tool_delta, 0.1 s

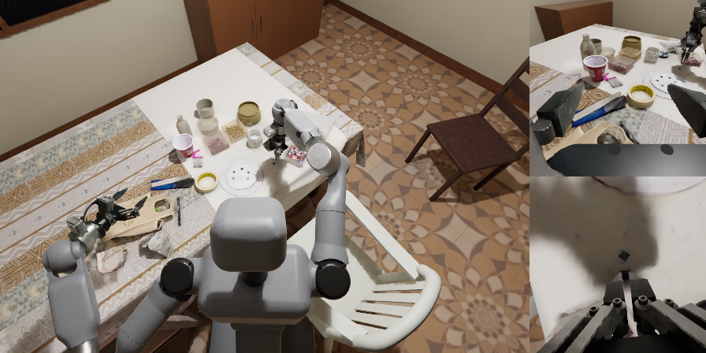R 45 1131 823, -6 100 -6, -67 0 75, 9. L -483 902 500, 40 27 88, 91 -4 -40, 88. Camera 1168, -1 85 53, 100 1 0

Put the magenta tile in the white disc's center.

R508503496500501502495
